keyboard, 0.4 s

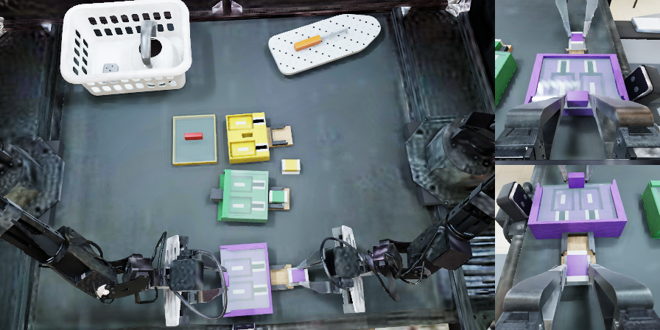R 109 796 66, -82 57 -6, -5 3 100, 23. L -48 782 56, 82 57 3, 6 -2 -100, 25. Camera 831, 0 94 34, 100 0 0

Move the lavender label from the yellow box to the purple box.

R> a9 x23 L> x25
